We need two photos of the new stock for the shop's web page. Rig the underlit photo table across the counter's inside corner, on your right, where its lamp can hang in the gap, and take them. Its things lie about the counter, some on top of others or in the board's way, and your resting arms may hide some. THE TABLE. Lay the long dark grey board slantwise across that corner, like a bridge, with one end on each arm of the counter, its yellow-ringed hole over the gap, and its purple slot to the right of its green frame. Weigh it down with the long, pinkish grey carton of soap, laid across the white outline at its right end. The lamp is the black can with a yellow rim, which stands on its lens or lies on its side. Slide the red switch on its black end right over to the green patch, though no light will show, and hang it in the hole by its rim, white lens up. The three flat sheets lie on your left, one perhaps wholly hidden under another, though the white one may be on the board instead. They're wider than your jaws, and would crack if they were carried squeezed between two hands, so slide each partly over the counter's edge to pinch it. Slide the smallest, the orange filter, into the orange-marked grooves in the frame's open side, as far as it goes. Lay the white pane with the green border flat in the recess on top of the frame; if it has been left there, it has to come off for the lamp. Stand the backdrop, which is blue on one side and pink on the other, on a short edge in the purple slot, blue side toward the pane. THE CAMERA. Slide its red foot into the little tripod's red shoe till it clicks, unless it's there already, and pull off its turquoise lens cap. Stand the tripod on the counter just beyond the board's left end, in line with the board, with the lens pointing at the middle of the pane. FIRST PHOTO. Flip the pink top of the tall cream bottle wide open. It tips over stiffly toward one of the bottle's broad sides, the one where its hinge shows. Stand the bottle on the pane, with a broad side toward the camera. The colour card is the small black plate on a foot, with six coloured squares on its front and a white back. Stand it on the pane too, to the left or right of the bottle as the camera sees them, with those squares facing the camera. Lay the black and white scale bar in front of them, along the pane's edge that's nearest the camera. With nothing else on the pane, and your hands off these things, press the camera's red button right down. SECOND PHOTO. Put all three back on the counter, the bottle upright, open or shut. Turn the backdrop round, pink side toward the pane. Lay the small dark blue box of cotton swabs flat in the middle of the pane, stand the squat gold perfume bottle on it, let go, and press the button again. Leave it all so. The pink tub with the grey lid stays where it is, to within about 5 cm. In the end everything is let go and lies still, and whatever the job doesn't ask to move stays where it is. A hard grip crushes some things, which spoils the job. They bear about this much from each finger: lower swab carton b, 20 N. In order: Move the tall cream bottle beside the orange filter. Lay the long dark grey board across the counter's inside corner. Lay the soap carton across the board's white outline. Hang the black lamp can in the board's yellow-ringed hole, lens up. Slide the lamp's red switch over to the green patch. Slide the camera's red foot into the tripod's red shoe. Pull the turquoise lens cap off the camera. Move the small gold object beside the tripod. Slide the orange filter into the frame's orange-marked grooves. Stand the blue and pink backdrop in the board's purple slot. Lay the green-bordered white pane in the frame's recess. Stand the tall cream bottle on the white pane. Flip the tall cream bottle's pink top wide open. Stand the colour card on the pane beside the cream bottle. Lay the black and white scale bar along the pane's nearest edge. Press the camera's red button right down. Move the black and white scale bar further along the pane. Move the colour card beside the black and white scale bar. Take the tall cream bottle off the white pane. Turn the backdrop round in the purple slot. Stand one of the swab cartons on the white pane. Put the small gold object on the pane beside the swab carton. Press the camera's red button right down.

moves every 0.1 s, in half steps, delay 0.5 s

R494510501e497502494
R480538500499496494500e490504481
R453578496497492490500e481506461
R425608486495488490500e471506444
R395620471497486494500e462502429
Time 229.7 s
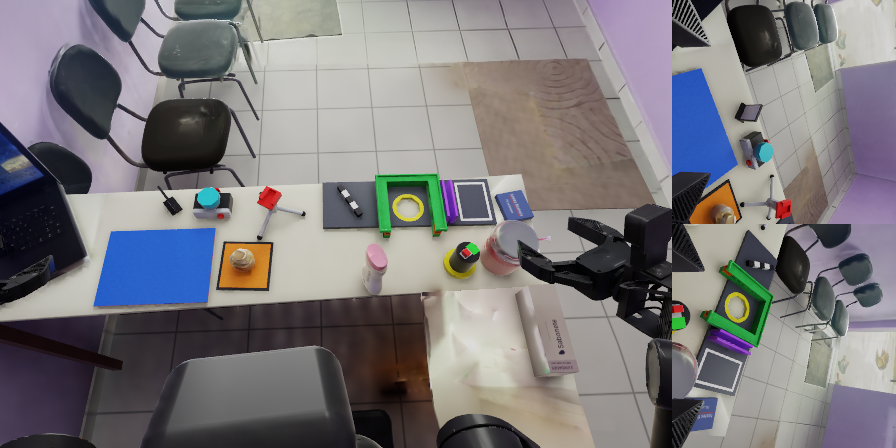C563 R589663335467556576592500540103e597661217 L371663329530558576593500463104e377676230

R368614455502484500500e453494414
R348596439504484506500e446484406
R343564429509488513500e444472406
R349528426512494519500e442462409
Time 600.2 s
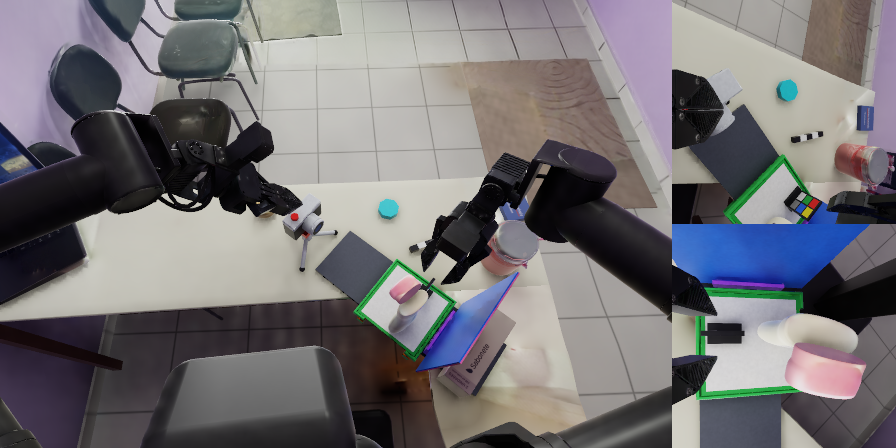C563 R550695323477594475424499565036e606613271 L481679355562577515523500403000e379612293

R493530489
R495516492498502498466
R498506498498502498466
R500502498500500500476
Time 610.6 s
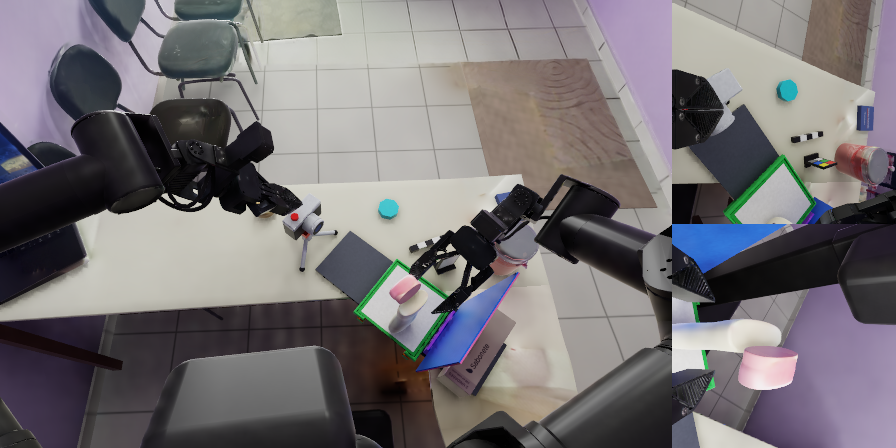C563 R539691309435556448438500578061e600611281 L481679355562577515523500403000e379612293

R491508491498500500460
R498504496498500500460
R500502500500500500460
R500500502500500500465
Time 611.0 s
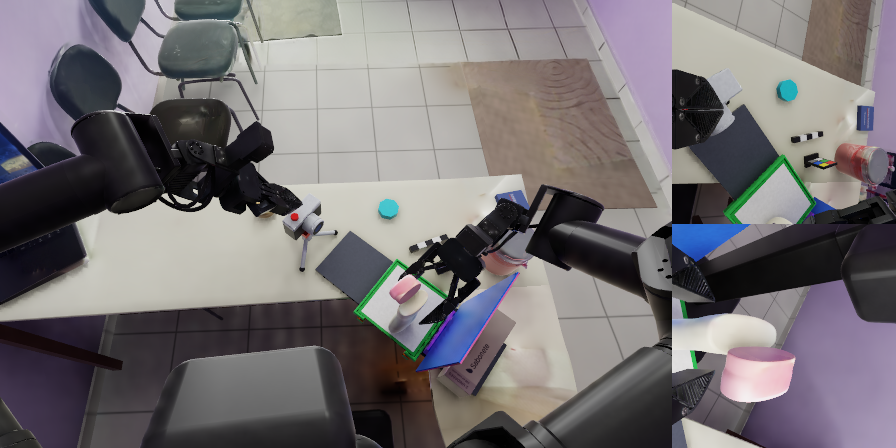C563 R534695305435556449438500578061e599611281 L481679355562577515523500403000e379612293

R500500502500500500471
R500500502502500500471
R500500502502500500471
R500476500
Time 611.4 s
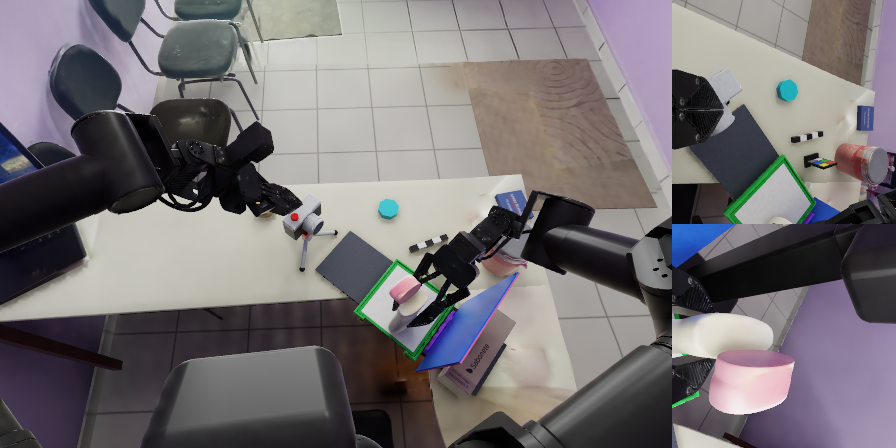C563 R532697303435555448438500578033e599612282 L481679355562577515523500403000e379612293

R500450500
R498458502
R498482504
R498496500
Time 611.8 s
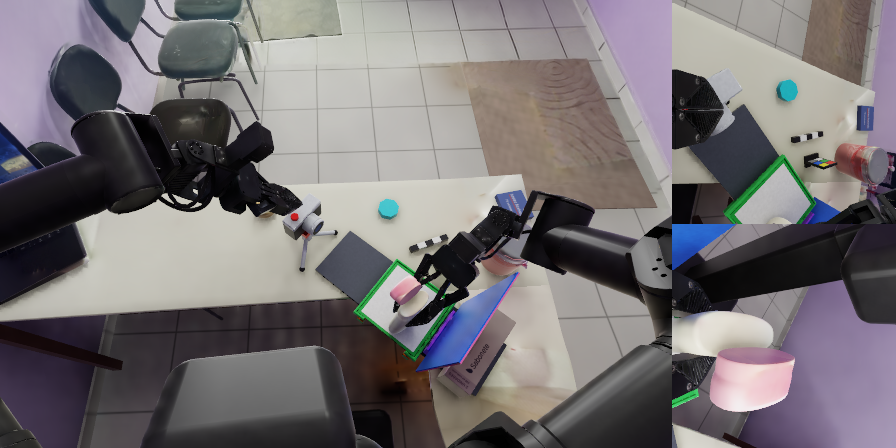C563 R532697303435555448437500578030e599612281 L481679355562577515523500403000e379612293

hold
hold
R497498514500506500490e500502500
R497500554502518498490e500504500
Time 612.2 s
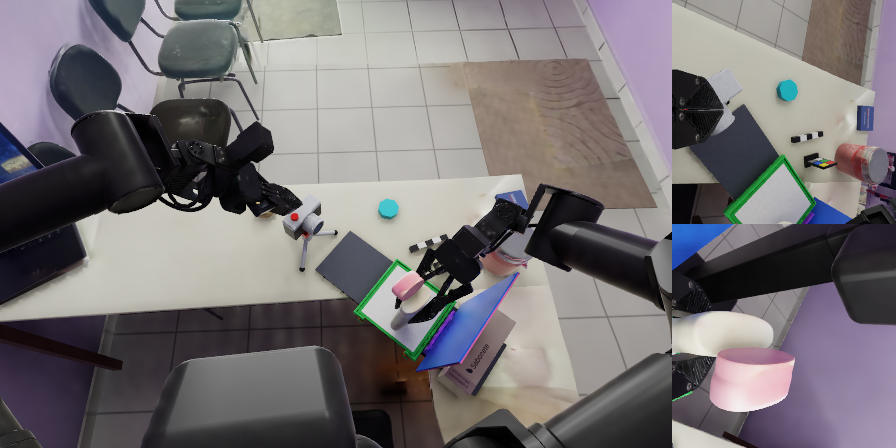C563 R532691303435556448437500578030e601609279 L481679355562577515523500403000e379612293

R497498607506534496490e500510502
R503490650509548493490e500514502
R517480679510558495490e502516500
R535464696508566499490e502518502
R556456692504570502490e502518500
R573448676502570504490e504516498
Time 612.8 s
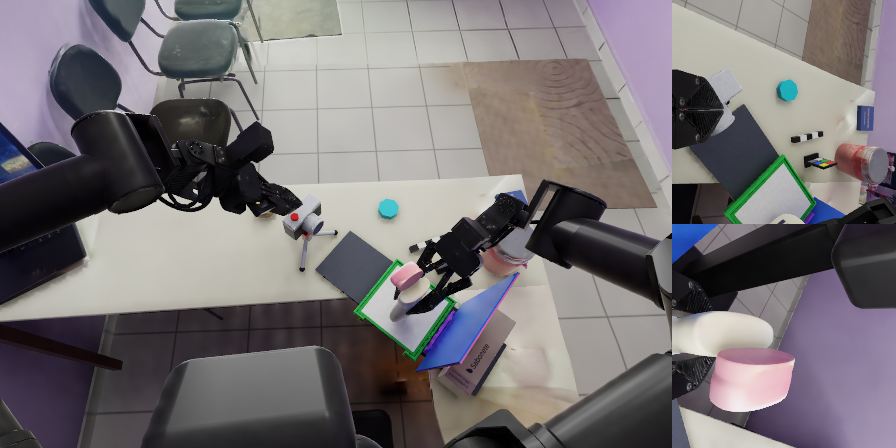C563 R532691311432557454445501583030e601609279 L481679355562577515523500403000e379612293

R583444654501564508490e504514496
R582448619499554510490e502512498
R571460584499542508490e502508498
R546476548501526506490e502506498
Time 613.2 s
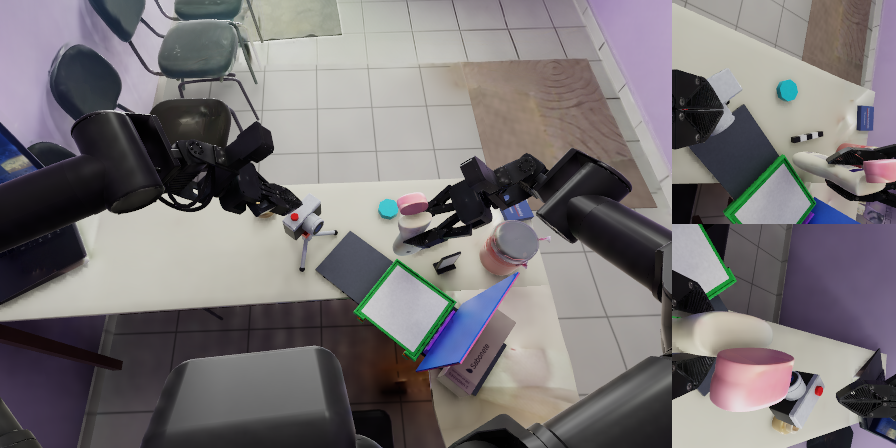C563 R537686347421561490486498599030e601612279 L481679355562577515523500403000e379612293

R518488521500510504490e500504498
R504496506
R500496502
R498496502
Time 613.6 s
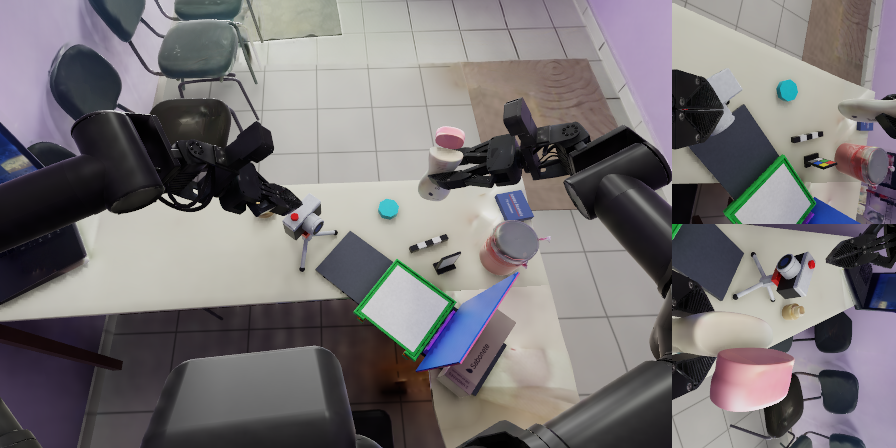C563 R553676376421557524529500596030e601615279 L481679355562577515523500403000e379612293

R500496502
R498496502
hold
hold
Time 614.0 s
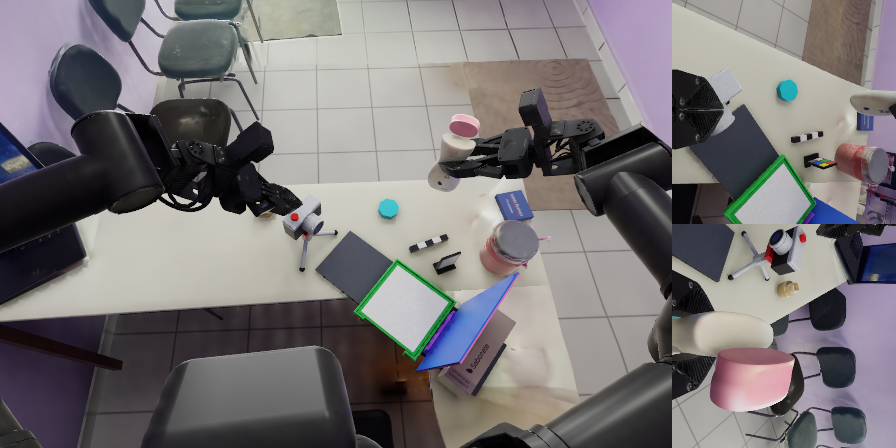C563 R557674380422556530536501593030e602615278 L481679355562577515523500403000e379612293

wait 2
R500530502
R500560500
R502570498
R502572496
R500576498
R500572496
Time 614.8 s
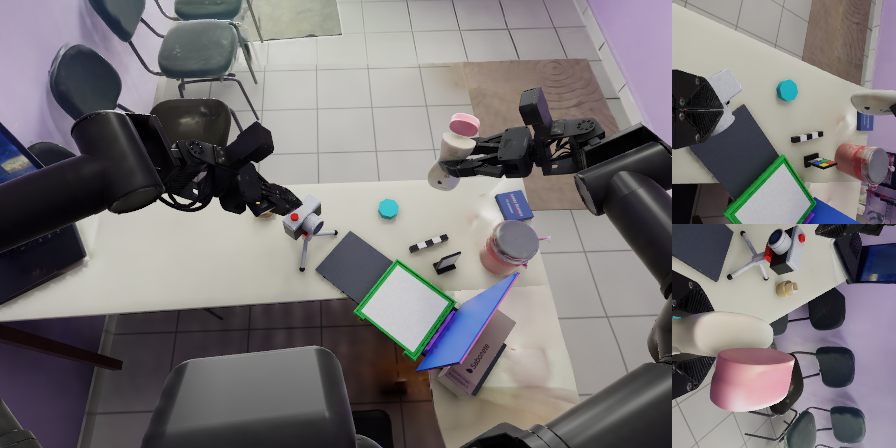C563 R557674381422555530536500593030e601616279 L481679355562577515523500403000e379612293

R502566496
R502556498
R500548498
R500538500
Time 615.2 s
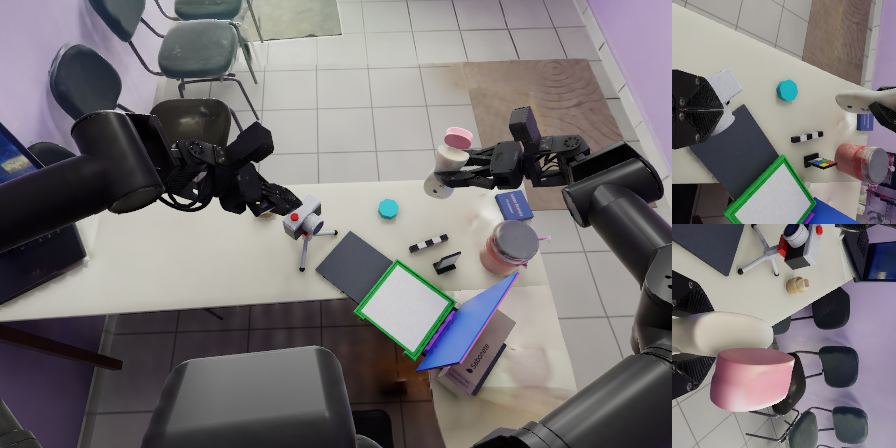C563 R557686381422555530536500593030e599621282 L481679355562577515523500403000e379612293

R500522500
R500520498
R500518500
R498518500
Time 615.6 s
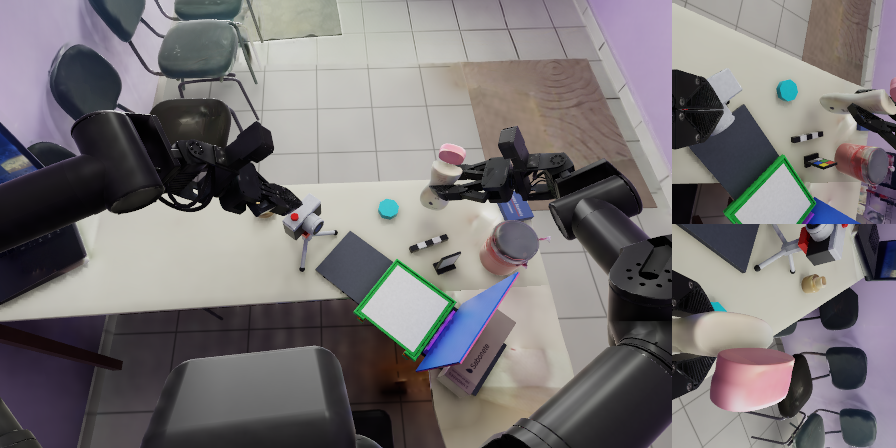C563 R557698380422555530536501593030e596627285 L481679355562577515523500403000e379612293

R498514500
R498512500
R498508500
R500508500
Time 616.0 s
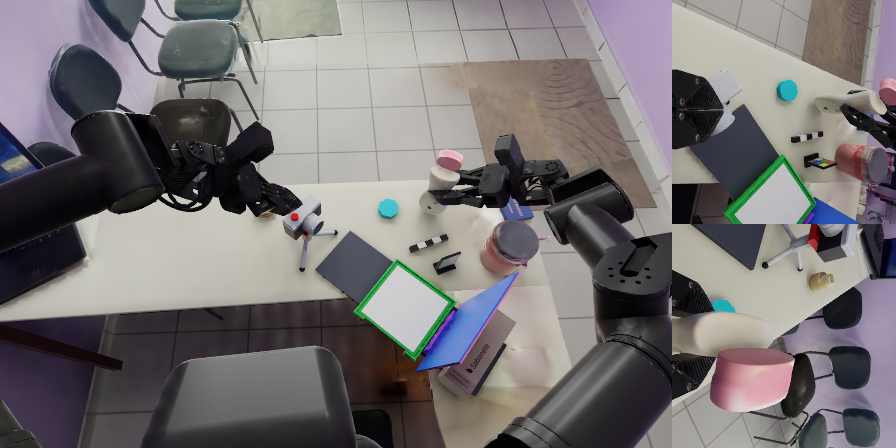C563 R557703381422555530537501593030e594631286 L481679355562577515523500403000e379612293

R500510500
R498510500
R498506498
R500504498
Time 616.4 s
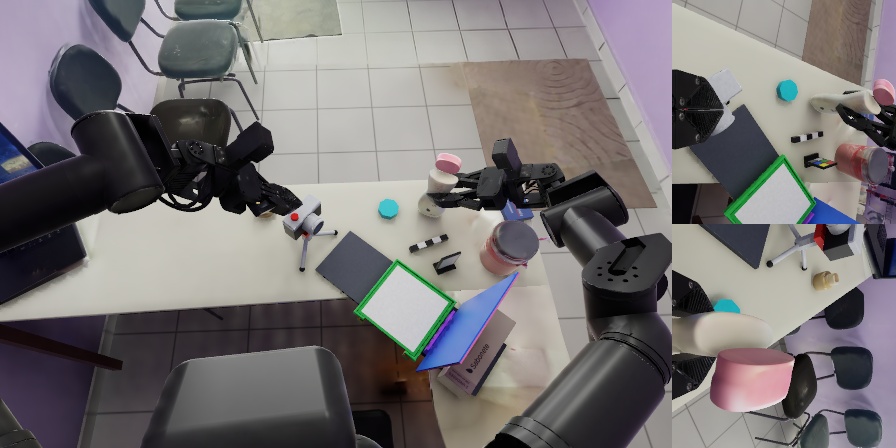C563 R557706380422555530537501593030e593633287 L481679355562577515523500403000e379612293

R500504498
R500504498
R500504498
R500504498
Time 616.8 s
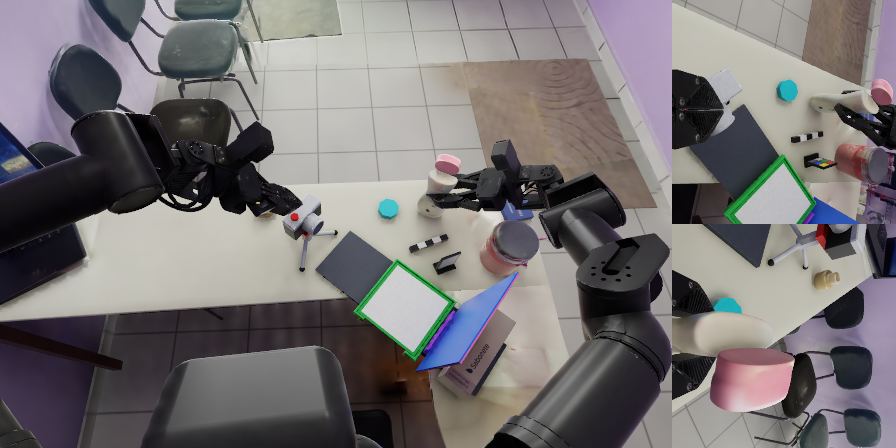C563 R557707381422555530537500593030e592634288 L481679355562577515523500403000e379612293

R500504498
R500504498
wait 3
R500502498500500498533
R500502498500500498533
R500500498500500500529
R504496502502500500514
R504496502502500500505
R502498502
hold
hold
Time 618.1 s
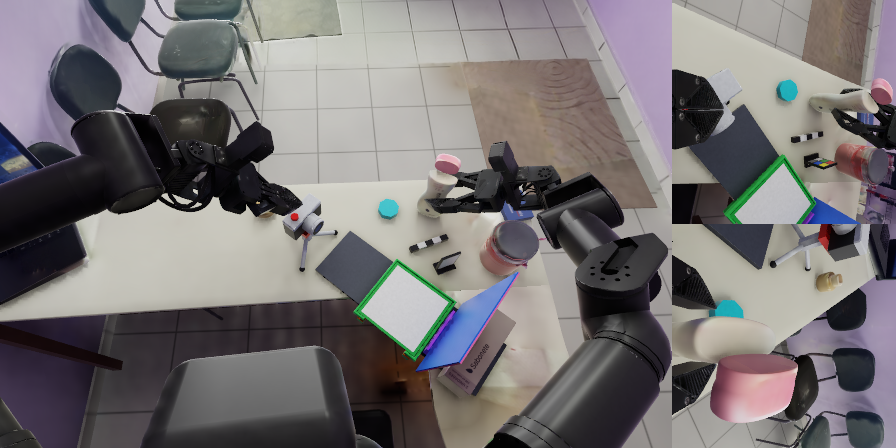C563 R556708380422556530536501593053e592634288 L481679355562577515523500403000e379612293

hold
R521482492
R543468484
R555460483
R551460482
R545442482
R543422484
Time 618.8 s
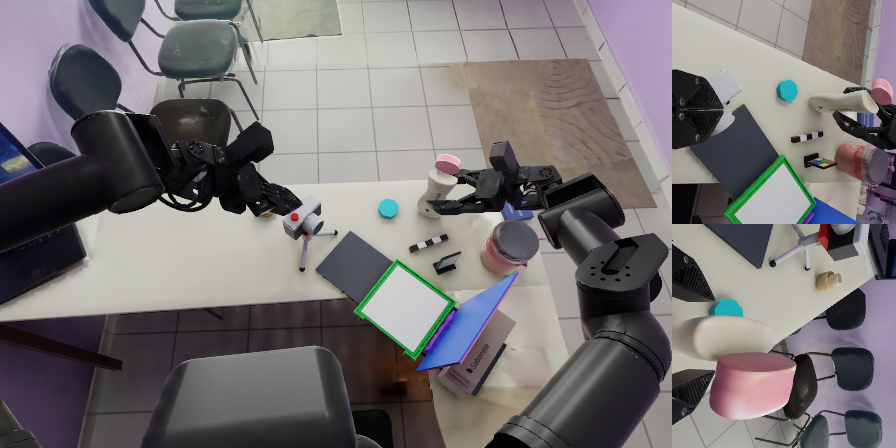C563 R557707380422555530536500593061e593634287 L481679355562577515523500403000e379612293

R541408486
R541408486
R524444494
R504480502
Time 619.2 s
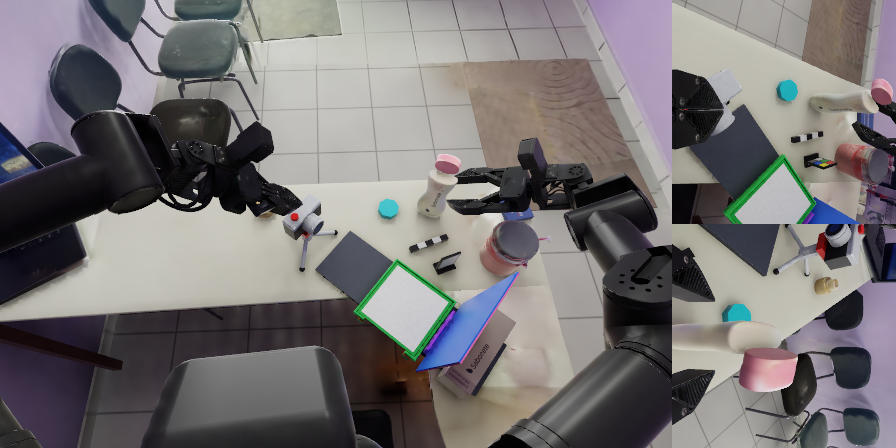C563 R568699376422556530536500593061e597630283 L481679355562577515523500403000e379612293

R494500499
R496500498
hold
hold
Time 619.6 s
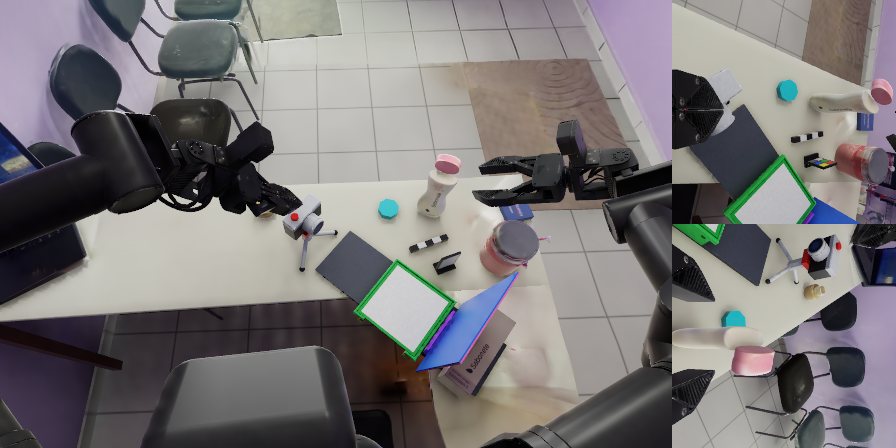C563 R576683373423556530536500593061e603622276 L481679355562577515523500403000e379612293

hold
R496500496e502500498
R485496485500494502500e505500492
R467486471503486506500e509502483
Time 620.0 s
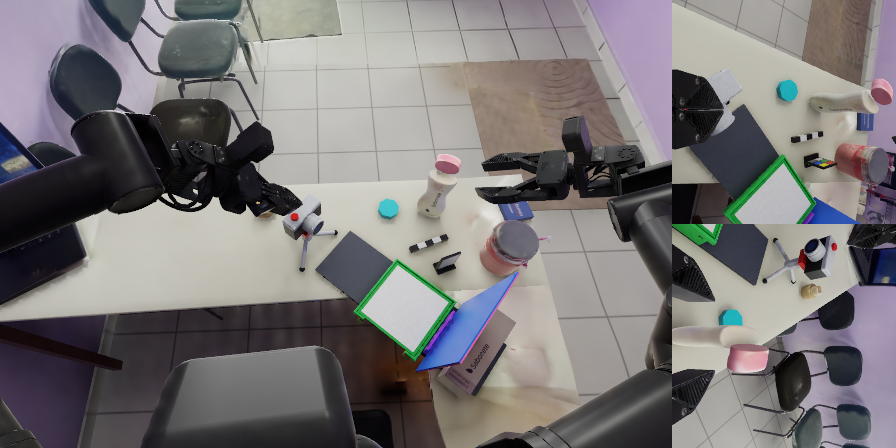C563 R576682373422555530536500593062e603621276 L481679355562577515523500403000e379612293

R452476456505480508500e514502475
R445466440504474506500e519500464
R440454429508470505500e522500456
R439442419514466503500e524498448
R444436406518462496500e523494442
R450430402521460492500e523492436
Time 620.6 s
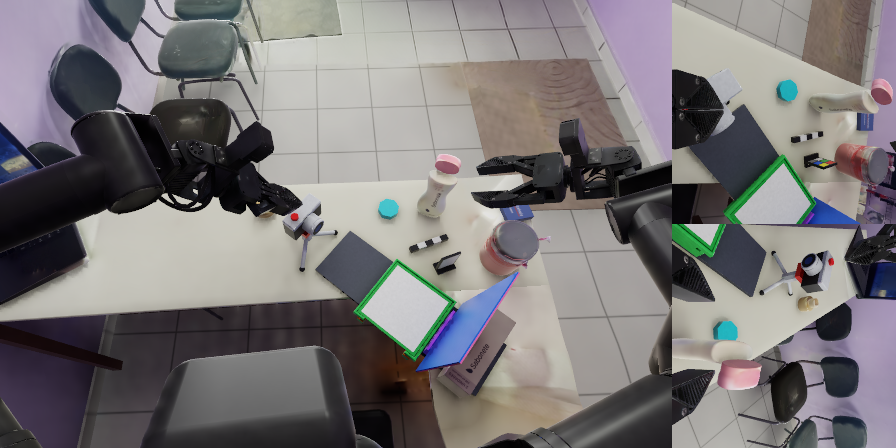C563 R572681368420554525530500595062e605621273 L481679355562577515523500403000e379612293

R459430395525458486500e520488432
R473436392528460478500e518484428
R483444391532460469500e514480425
R493450396533462463500e510476425
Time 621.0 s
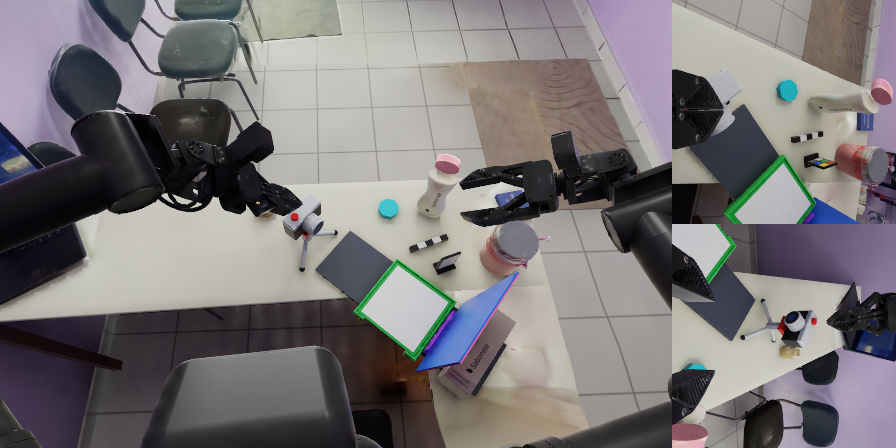C563 R560672352415552509507494600062e609621264 L481679355562577515523500403000e379612293

R502460402530466457500e506470427
R514476406528468451500e502468430
R521486416526472448500e496468434
R524490428524476450500e495468440
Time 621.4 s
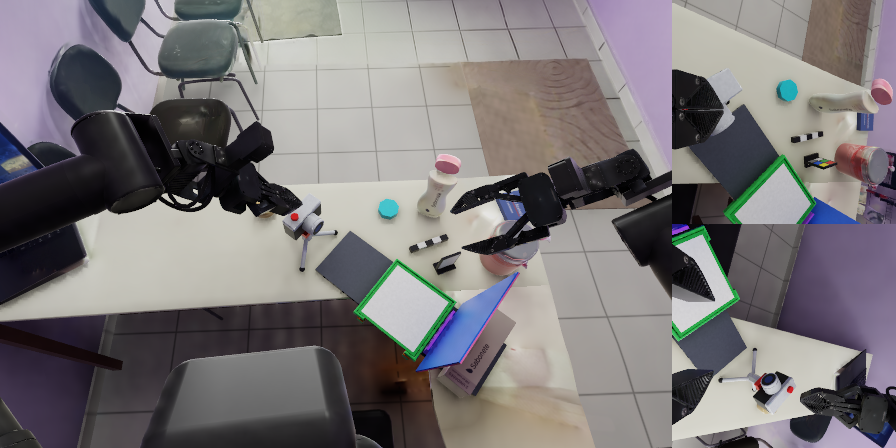C563 R553660330423564494475479594062e613618250 L481679355562577515523500403000e379612293

R527492440520480452500e491470447
R528494449516482456500e490474457
R525496462513486463500e491478465
R518496472510490473500e492482475
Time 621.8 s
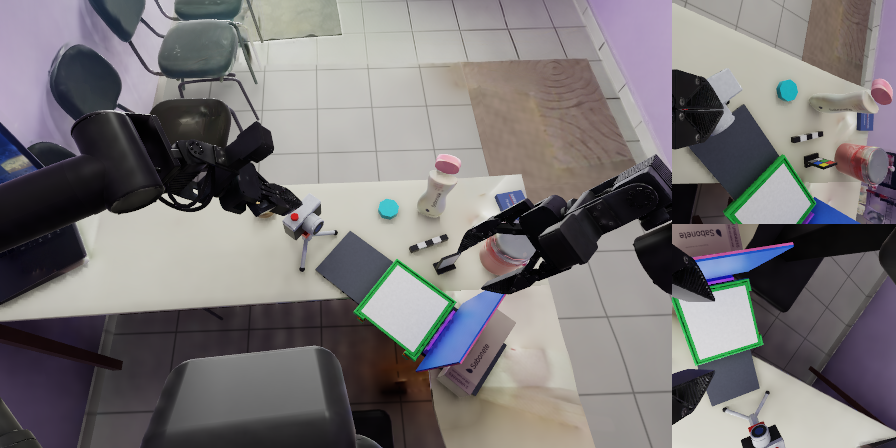C563 R555654310451587494445474579062e614613235 L481679355562577515523500403000e379612293

R511498483505494484500e495490484
R505498494501498494500e497496494
hold
hold
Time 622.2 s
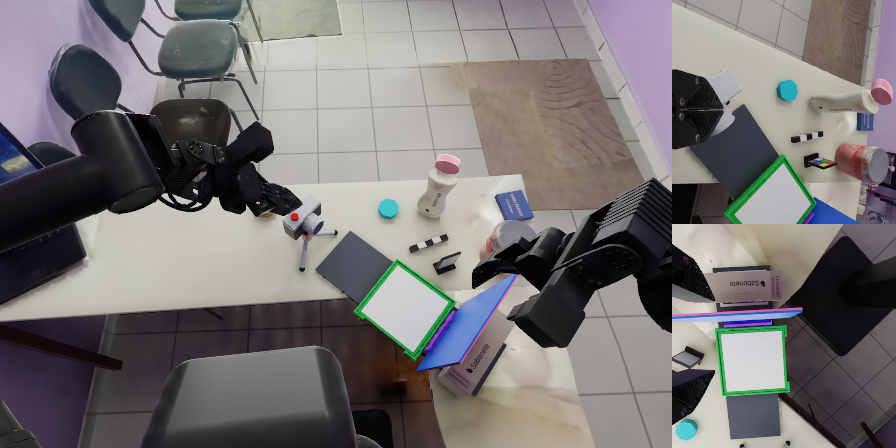C563 R561653298482598503428485567062e612607225 L481679355562577515523500403000e379612293

hold
hold
R500512500500500500472
R500522498500500500472
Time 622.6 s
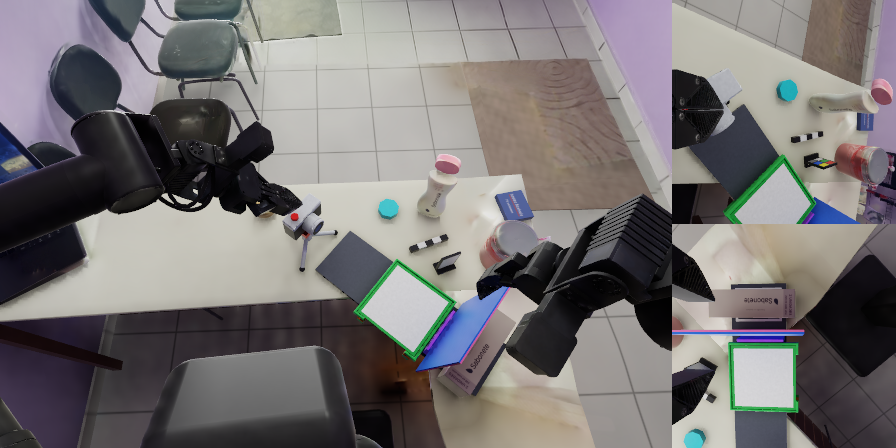C563 R563653295492600505424490564062e611605222 L481679355562577515523500403000e379612293

R500524496500500500479
R500520498500500500492
R498518498e496478496
R498516498e494474497
R504514496
R502514498
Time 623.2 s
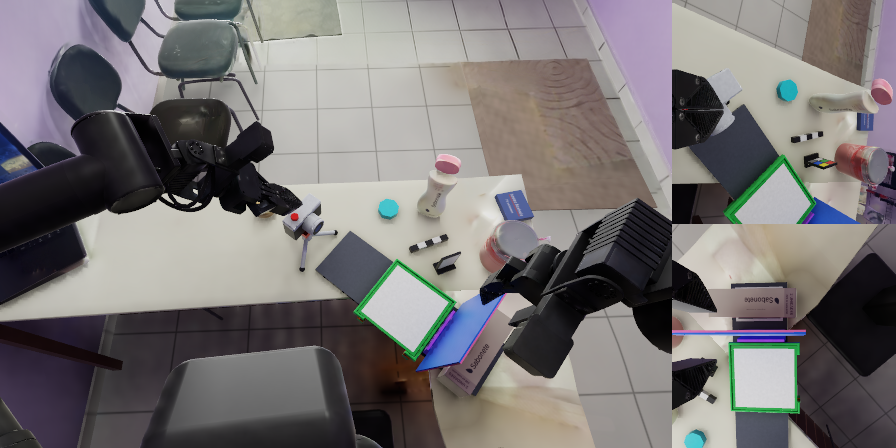C563 R563655296492599506424490565039e611605221 L481679355562577515523500403000e379612293

R500512498
R498510498
R498506498
Re498488502
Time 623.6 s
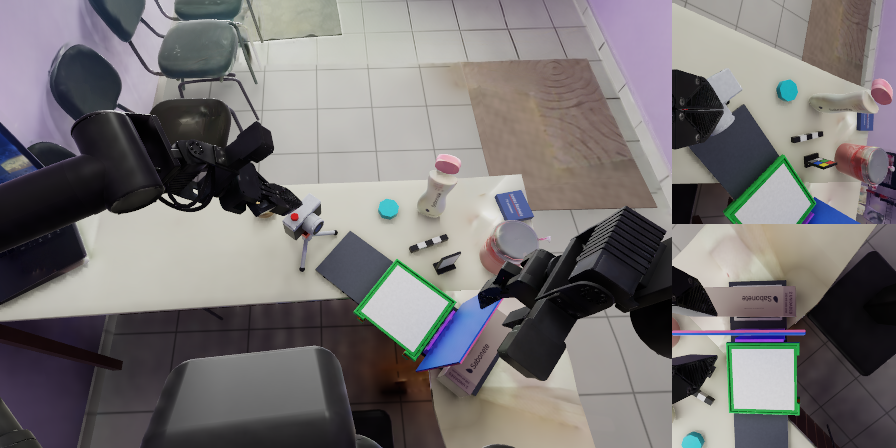C563 R563658296492599506424490565035e610602220 L481679355562577515523500403000e379612293

Re498488502
hold
hold
hold
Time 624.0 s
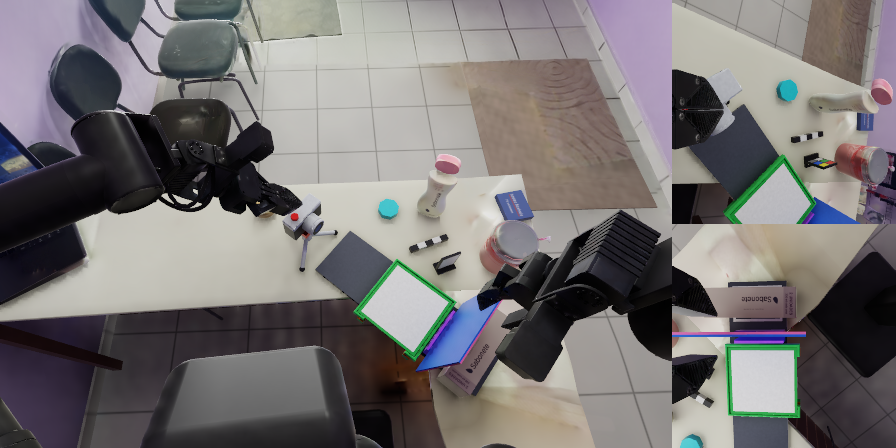C563 R563660296492600506424490565035e610601220 L481679355562577515523500403000e379612293

R496522502498498498500
R494542503
R484546505494500497500
R481540512491500493500
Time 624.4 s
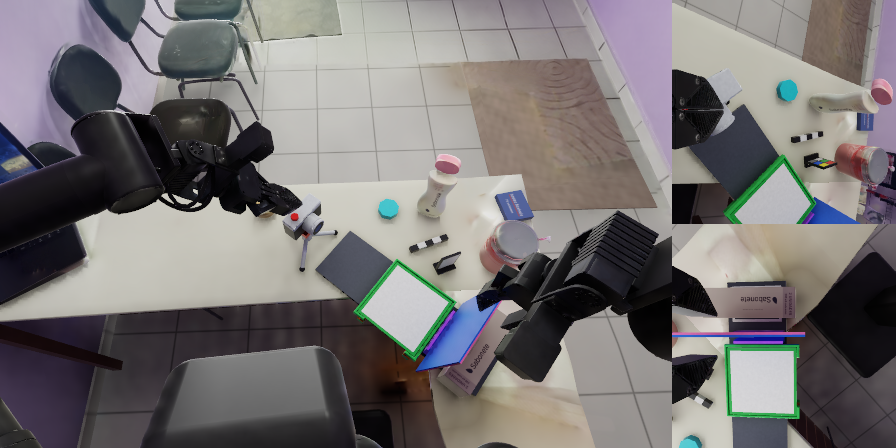C563 R563660295492600506424490565035e610600220 L481679355562577515523500403000e379612293

R473536516491498493500
R473534516491498491500
R483520509496498494465
R488506503498498500465
R498500502500500500475
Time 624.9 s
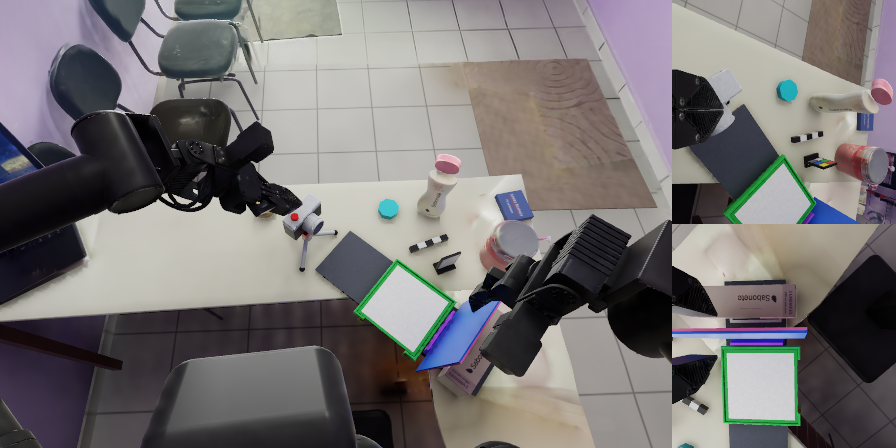C563 R562667297495600504424494565035e611602224 L481679355562577515523500403000e379612293

R500500500500500500493e498492498
hold
hold
hold
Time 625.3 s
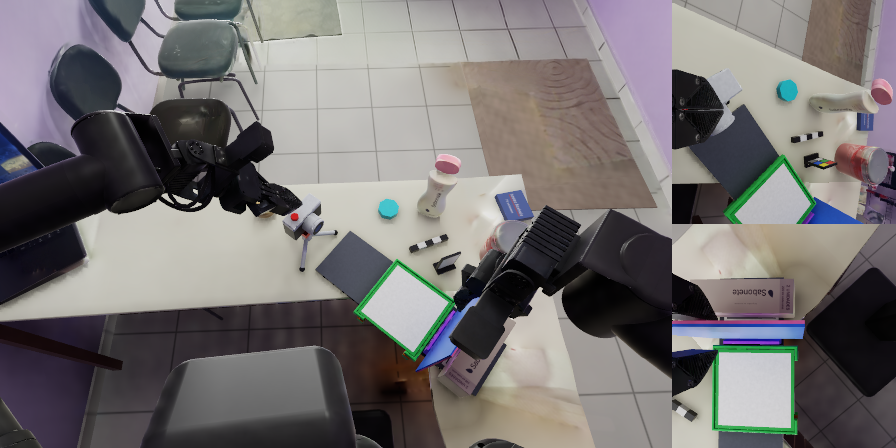C563 R558672299500600499423501564016e613607235 L481679355562577515523500403000e379612293

R500458500
R500414500
R503394508
R503394510
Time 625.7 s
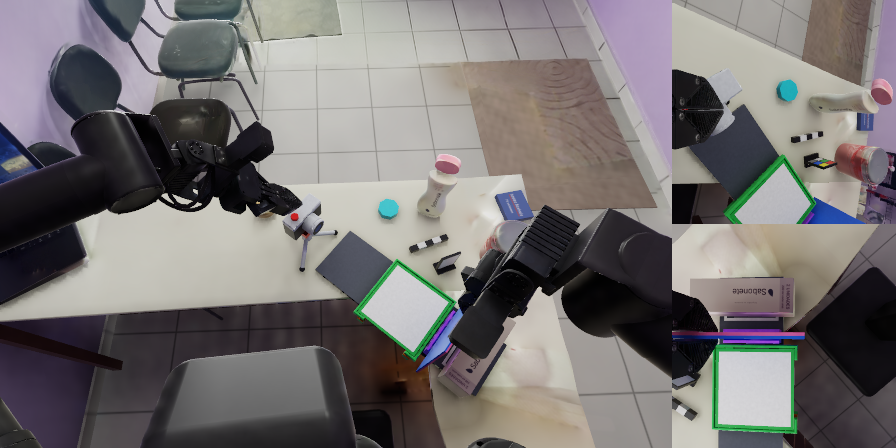C563 R558672299500600499423501564005e613606235 L481679355562577515523500403000e379612293

R497436510506500501496
R497478510506500501496
R498496504
R498496502
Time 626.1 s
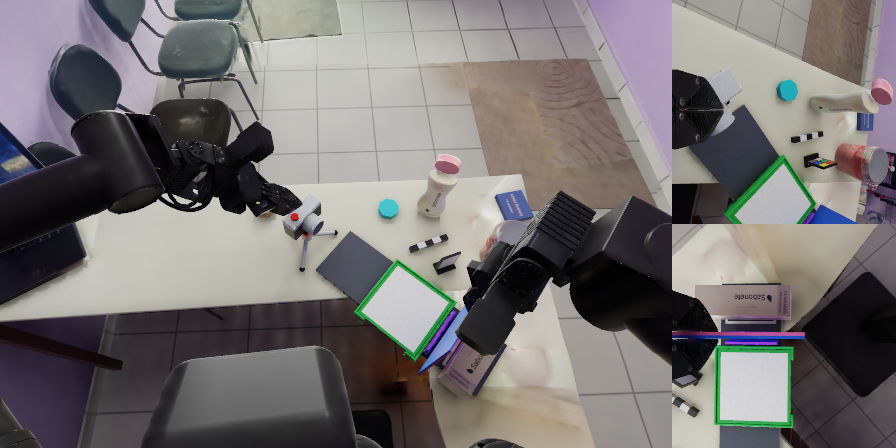C563 R558662298500600497423502564005e613606236 L481679355562577515523500403000e379612293

R498496502
R498498502
hold
hold
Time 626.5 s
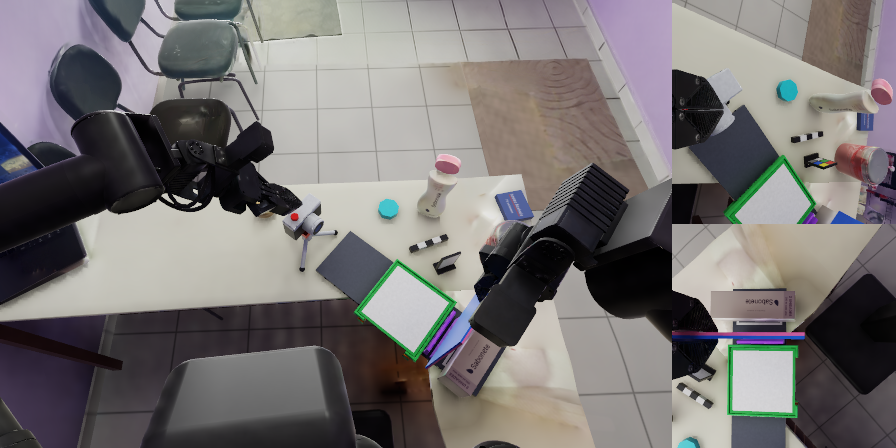C563 R558651299500600499423501564005e613607238 L481679355562577515523500403000e379612293

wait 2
R493486509510490503496
R488474519523478506496
R488466523529474506496
R490466521528476504496
R490466521528476504496e495478464
R490466521529476506496e493478464
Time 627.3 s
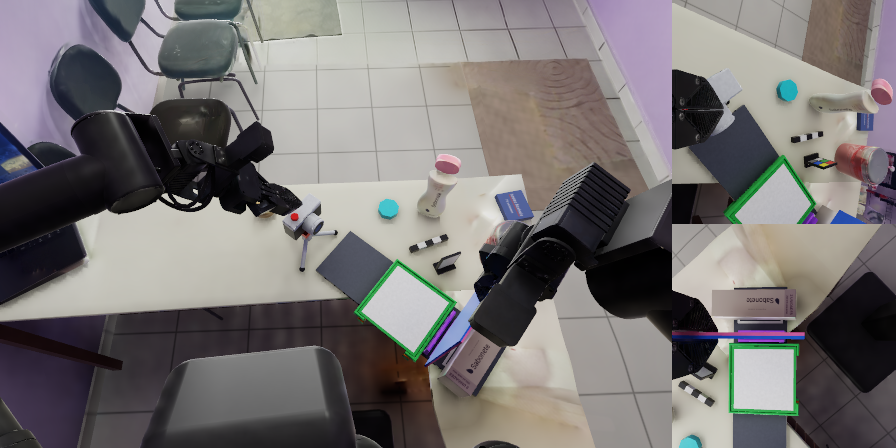C563 R557651300500600501422499563005e613607238 L481679355562577515523500403000e379612293

R494468521526476504496
R492468521526474504496
R490468521528474504496
R490468519528476504496
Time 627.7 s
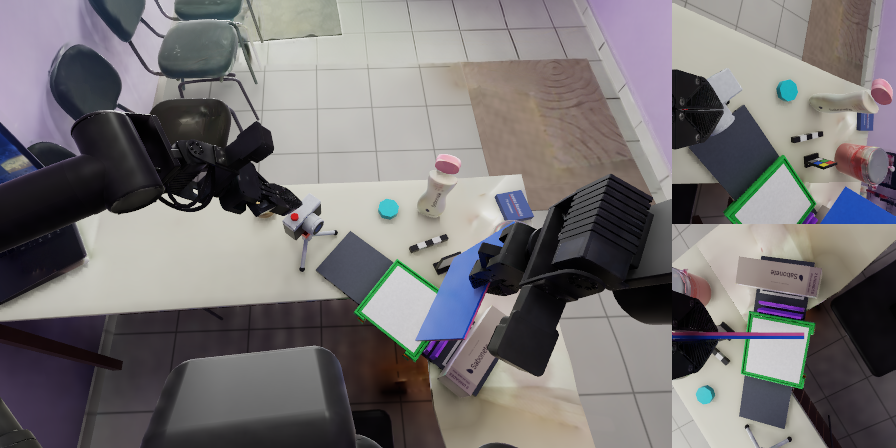C563 R553644304493598519412485546005e613605233 L481679355562577515523500403000e379612293

R491470517526476500496
R493474517524474498496
R491476515524472496496
R491478513523474492496
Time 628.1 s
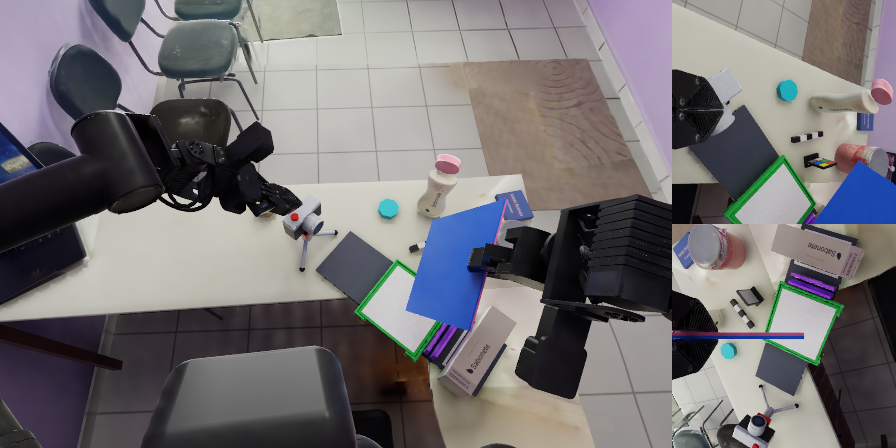C563 R551638308484592536406474523005e612603229 L481679355562577515523500403000e379612293

R491482511521474490496
R491484511521472488496
R495486510521472484496
R495488508521472484496
